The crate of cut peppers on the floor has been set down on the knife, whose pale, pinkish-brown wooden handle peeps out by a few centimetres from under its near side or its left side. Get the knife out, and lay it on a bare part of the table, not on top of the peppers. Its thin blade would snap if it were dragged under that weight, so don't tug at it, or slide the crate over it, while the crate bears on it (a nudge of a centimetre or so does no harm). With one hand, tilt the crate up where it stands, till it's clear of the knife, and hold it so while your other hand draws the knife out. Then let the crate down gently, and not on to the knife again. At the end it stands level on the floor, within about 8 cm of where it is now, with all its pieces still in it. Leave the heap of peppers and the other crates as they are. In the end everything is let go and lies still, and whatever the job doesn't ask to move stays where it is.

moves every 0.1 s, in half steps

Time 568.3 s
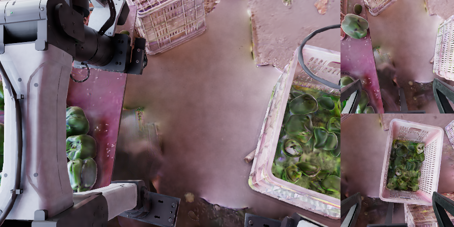C565 R575602305511589545598499478098 L461603332511589544597499478098

R499514506498500502500 L517524506500504498494
R497530514494502503500 L533548513500510496494
R497530514494502503500 L536544515502510496500
R498532522496504502492 L542536518509510493494
R499532526498504502492 L547532524515510490494
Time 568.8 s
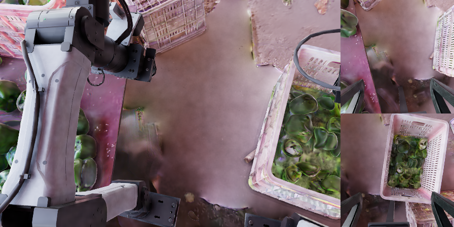C565 R574607306509591540598500478093 L465614333514591538596497472089

R499538528496506502500 L557544525513512489500
R500526524 L544522522513508489500
R501528526498506500495 L545520526515508488494
R501532526498506500495 L549528525515508486494
R497542528496506502500 L560548522513512487500
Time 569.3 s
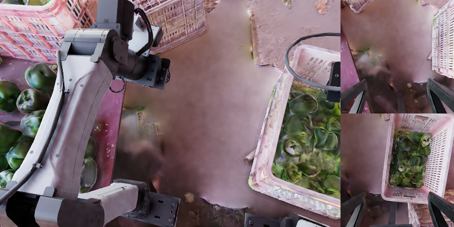C565 R573614309507593536597502477087 L473626335519591538593495465082

R500534524498506502500 L548528517513508487500
R498534524498506502500 L548522521515508486494
R499536526498506500500 L553526525515508484494
R495544529496506502500 L562544522513512485500
R498536524496504500500 L550530517511510487500
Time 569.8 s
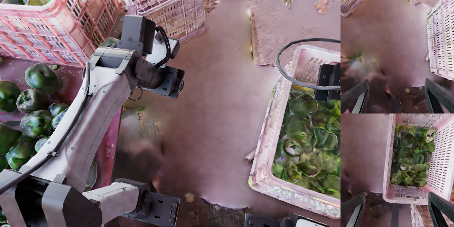C565 R572623312505595531597503475087 L481637336525589539590493458077

R498536524496506500492 L550532521511510487494
R496536524498506500492 L555540523511510487494
R492546525496506502495 L562560520509512485500
R496538520496506502500 L550544515507508487500
R496538522496506500495 L550540519509508485494
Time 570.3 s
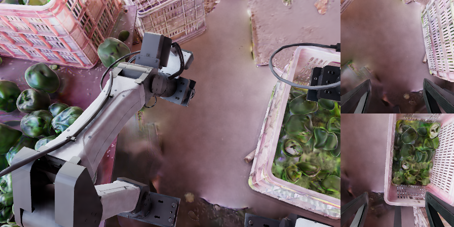C565 R571630315504596527596504473078 L488649337530587539587491452070

R494538523496506500500 L556540521511510485494
R492548523494506503500 L566558516509512485500
R496538519496506502500 L553544511507510487500
R496540519496506500500 L552538513509510485494
R492540519496506500500 L556538517512510483494
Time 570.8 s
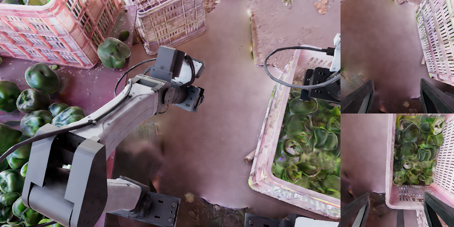C565 R570638318503597524596505471074 L496660338536585538583489446062

R490550521494506503500 L563556510510512483500
R494540517494504501500 L553542507507510485500
R494542517496506500492 L553536509509510485495
R492542517496506500492 L559536512512512483495
R490552517494506503500 L564556502510514483500
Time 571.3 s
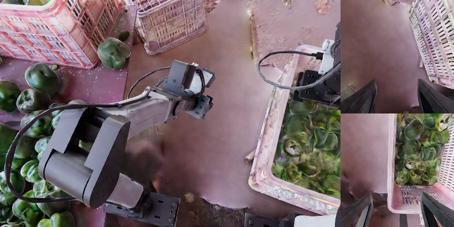C565 R568646321501598520595505469067 L504673337542583537579488439057

R493542513494504501500 L552544499507510485500
R493542513494504501500 L553536503510510483500
R491544513496504500500 L559534506512512481500
R489554515494506503500 L564552498510514481500
R491544509494506501500 L552540495507512485500
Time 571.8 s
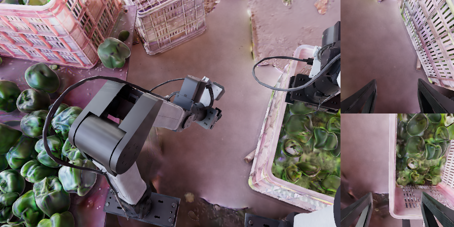C565 R566655323500599516594505467067 L511686334547581534573486433057

R491544511494506501500 L552534497510510483500
R489544513494506503500 L558534498514512481500
R487554513492506503500 L561552490512514481500
R489546507492504503500 L549540489508512483500
R489546507494504503500 L550532493510510481500
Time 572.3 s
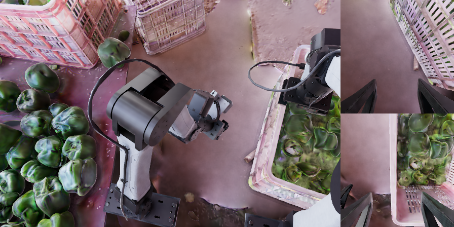C565 R565663325499599513594505465067 L517698330553578533567485428057

R487546509494504503500 L556530494512512479500
R485556510492506503500 L561550482512514479500
R486546505492504503500 L551536485508512481500
R488544501494504503500 L553528489512512479500
R492540501 L556520496514512477500
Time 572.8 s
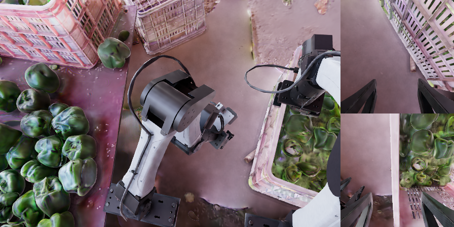C565 R564671327498599510593505463067 L523710325559575531561484423057

R492544501 L558530492514512477500
R490542499 L553528491510512479500
R490536501 L550516497512510479500
R492530501 L548506501512508481500
R494526499 L542504500508506483500
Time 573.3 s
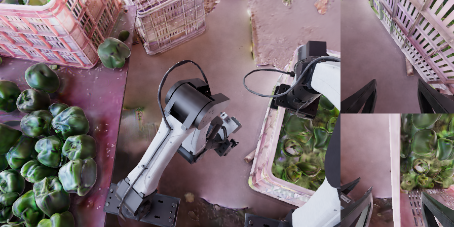C565 R563676328498599510593506463067 L528718322565570531556484418057

R494526497494502501500 L536504498507506485500
R493522495494502501500 L530504499505504485500
R493522495 L526506497505504487500
R491518495 L526506495503504488500
R491520495 L526506495503506488500
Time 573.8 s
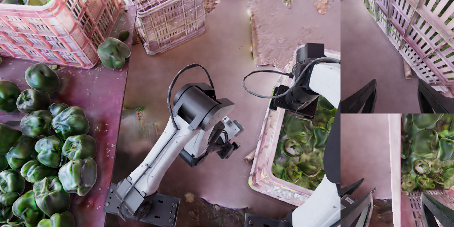C565 R563679328498599510593506463067 L530721320567567531554484417057

R491520493 L526502497503504488500
R493518491 L522498500503504490500
R493514491 L520496498501504490500
R493512491 L520494500501504492500
R493512491 L518496500501502492500
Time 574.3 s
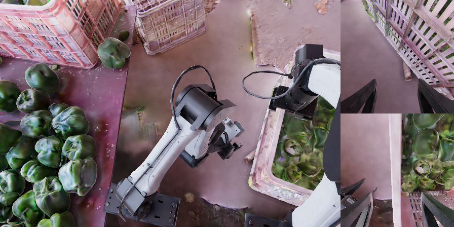C565 R563680328498599510593506463067 L531721320568566531553485416057

R493512491 L516496498501502492500
R495510490 L514498499499502494500
R497506492 L508498497
R500502496 L506498499
hold
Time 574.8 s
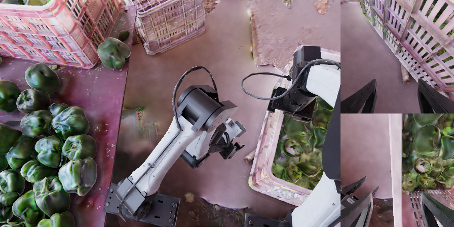C565 R562681327498600509592505462067 L533721320571564530552483416057

hold
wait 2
R500522500500500500494
R498544500500500500494
R498568500500500500492
R498578504502500500495
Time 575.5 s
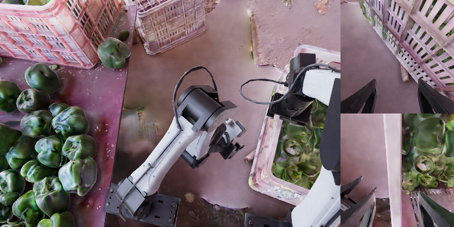C565 R562689325497600505592504462058 L533721320571564530551483416057

R501568514506500499500
R504556520510500499500
R504530522510500499460
R504510520510500499460
R504498518508500499464
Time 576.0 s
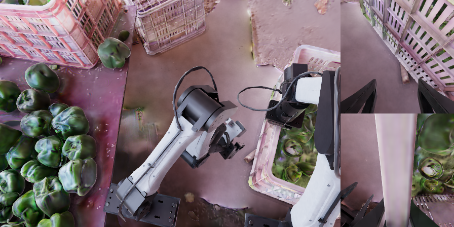C565 R561698325496600505593506463017 L533721320571564530551483416057

R509498513506502497483
R509498509506502497486
R509498509506502497486
R507498509506502497486
R507488509
R507478509
R507464509
R509452509
R517442504506500501490
R524432504509500505490
R540416498511502511490
R558400492514502517490
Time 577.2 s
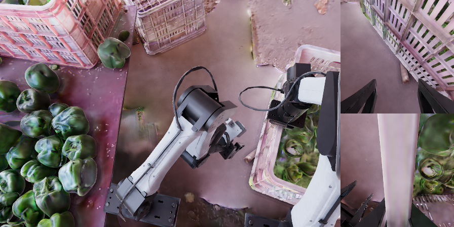C565 R562696325494600506593508464016 L533721320571564530551483416057

R569390487516504521490
R571392485516502522490
R565402487516502522490
R560410492516504521490
R542422502514506515490
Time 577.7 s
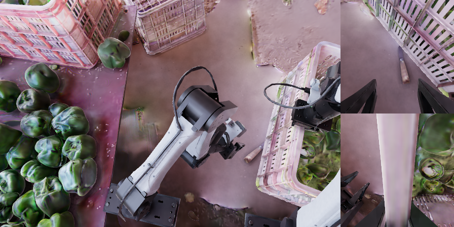C565 R573687320483598510592519465016 L533721320571564530551483416057

R527430509513506511490
R516434515513506509490
R512434517513506507490
R512434517513508507490
R512434517513508507490
R512434517513506507490
R512434517513506507490
R512434517513508507490 L507524491
R512434517513508507490 L518548482502500500500
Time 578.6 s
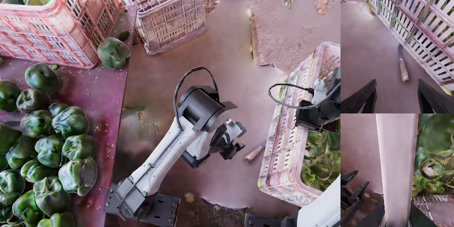C565 R574687319482598510592520465016 L534723319571564529551483416057

R512434517513506507490 L526568475
R512434517513506507490 L530568477506496497500
R508438519513506507490 L531552489508492495500
R502444518511506505490 L536548498509490493500
R494454519510504503490 L536550502509490493500
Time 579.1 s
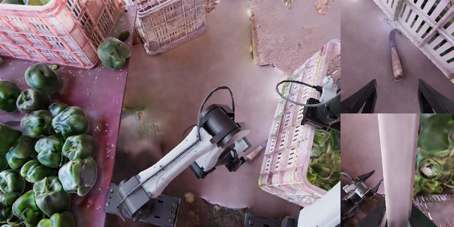C565 R578683319481597512590522463016 L539740312570566528549484414057

R486464518509502505490 L536556502507490493500
R483472516507500505490 L532564501505490493500
R487476513506498501490 L531566505506490495500
R493482511504496500490 L527560507506490495500
R495490509504494498490 L523556514504492498500
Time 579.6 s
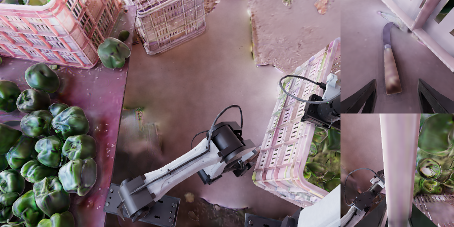C565 R576680320478596515587526459016 L547755310572562531549486414057

R499496508504492496490 L520558516500492500500
R503498506503492494490 L514554519498492502500
R503498506503492494490 L510546515498494504500
R503498506503492494490 L503528510498494504460
R503498506503492494490 L497516506498494504460
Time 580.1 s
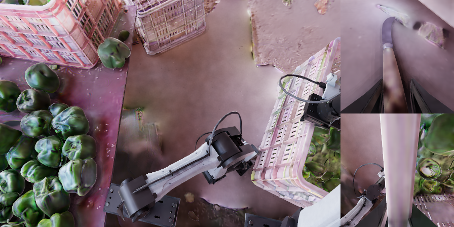C565 R576679321478596515587527459016 L551763313572561533550487415031

R505498506503492494490 L492510501498496504462
R505498506504494496490 L492508501498496504476
R507498505504494496490 L492508501496496504477
R507500505504494496490 L492508501496496502477
R507500505504494496490 L480496506496494504490
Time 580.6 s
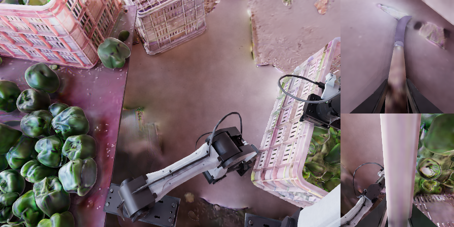C565 R576679320478596514588526460016 L551763313572561533551486415024

R507500505504496496490 L471486511498494504490
R507500507504496496490 L450474523499486508490
R507498507504496498490 L439462534499480510490
R505498508 L439454552501472510490
R505498508 L454448561503470506490
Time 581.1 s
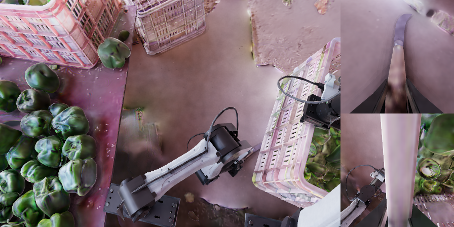C565 R576679320478597513588525461016 L539762313563568536559488420024

R505498508 L472444563506472501490
R505498508 L489444555508478497490
R505498508 L486434562510476495490
R505498510 L478422566510470495490
R505498508 L490426561509476493490
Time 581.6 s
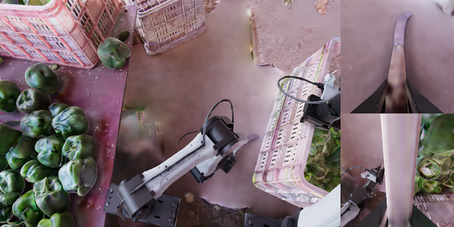C565 R576679320478597513589525461016 L529758318552573544571492430024

R505498508 L512436555511482491490
R505498508 L524448544511492489490
R503500508 L526454536509494489490
R503498508 L528454535509496489490
R503498508 L528454535509496489490
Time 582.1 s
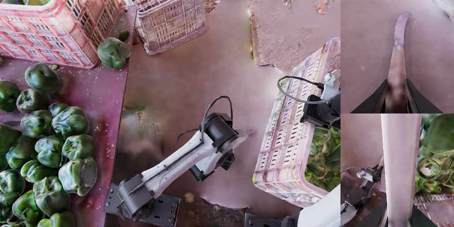C565 R576679320478597513589525462016 L529755321550572548574493433024

R503500508 L525460532509498489490
R503500508 L514472523507498491490
R503500508 L503488510
R503500508 L500494502
R503498508 L502496500
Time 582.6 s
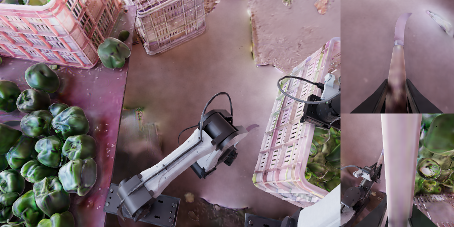C565 R576679320478597513589525462016 L531752324552569550574492434024

R503500508 L504496502
R503500508
R503500506
R502502504
R502502502 L498504496
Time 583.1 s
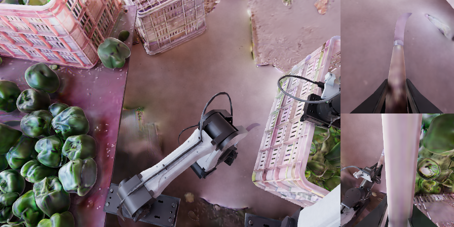C565 R576679320478596514589526462016 L532751324553568551574492433024

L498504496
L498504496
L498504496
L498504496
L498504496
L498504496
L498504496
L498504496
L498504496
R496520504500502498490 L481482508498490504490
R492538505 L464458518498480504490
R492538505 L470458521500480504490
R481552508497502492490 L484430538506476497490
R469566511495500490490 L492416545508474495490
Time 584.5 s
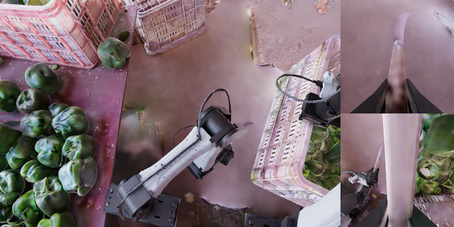C565 R575680322479597515589525462016 L525746324546570554579495439024

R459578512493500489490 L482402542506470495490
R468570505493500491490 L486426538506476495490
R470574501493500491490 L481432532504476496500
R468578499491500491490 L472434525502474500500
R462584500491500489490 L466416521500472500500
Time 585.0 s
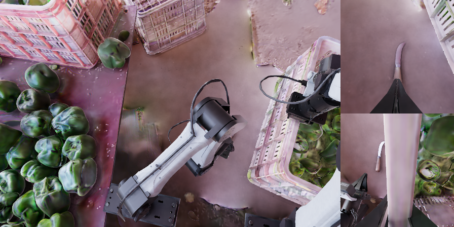C565 R568685326486598514590519462016 L522731329540567562586495450000

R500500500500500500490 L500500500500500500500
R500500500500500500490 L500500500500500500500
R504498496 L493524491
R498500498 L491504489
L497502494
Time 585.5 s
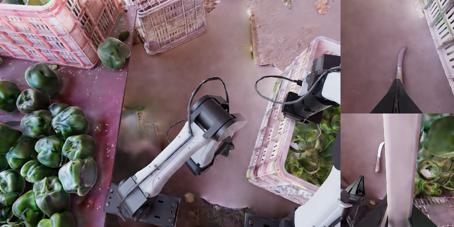C565 R567686327487598514591518461016 L522729329539566564587494452000

hold
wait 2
L501528490498504504540
L502554484497506508540
L498584478495508511540
L498602476495510513517
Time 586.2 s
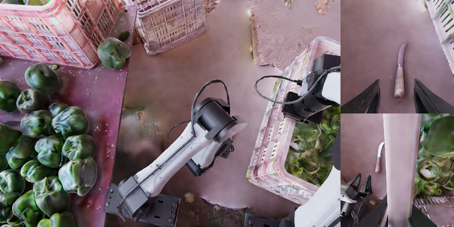C565 R567686327487598514591518461016 L521736328538568562587496451050

L500598476497510512509
L504596480497510512500
L507596485499510510500
L503594486497510512500
L495598486495508515500
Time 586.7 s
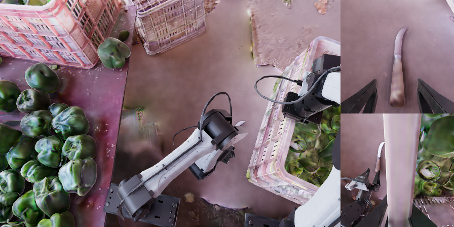C565 R567686327487598514591518461016 L524752328539568561585498448055

L493598487495506515500
L493586489495506513500
L488576485493506513500
L484554483493504513460
L486538483495504511460
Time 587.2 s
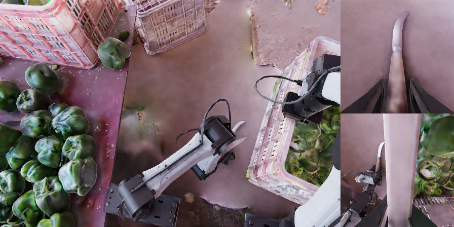C565 R567686327487598514591518461016 L525762328539569561585499447030

L486530483495504509463
L486528483495504509477
L486528483495504509477
L486528483495504509477
L475510486495502509490
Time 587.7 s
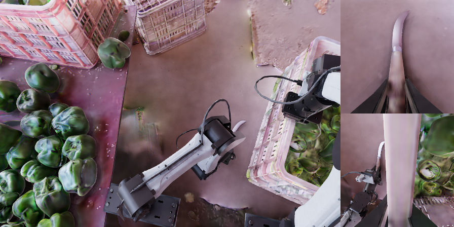C565 R567686327487598514591518461016 L525762329539568561584500446023

L463490490493498511490
L454462499493490511490
L455434509493484509490
L476436524498484502490
L504446538504486496490
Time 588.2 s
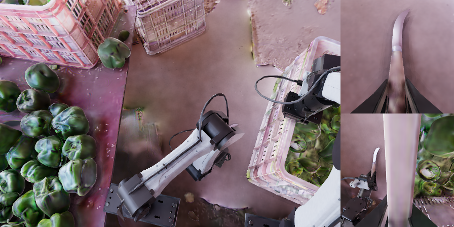C565 R567686327487598514591518461016 L517758325532575558585503448023

L514464535505490493490
L511474527506490495490
L511474527505490493490
L511474527505490493490
L513474525505492493490
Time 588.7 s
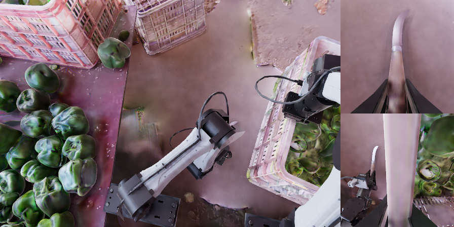C565 R568686327487598514591518462016 L518756327532574559587503450023

L510480521504494496490
L503490512
hold
L494504497
L495504494
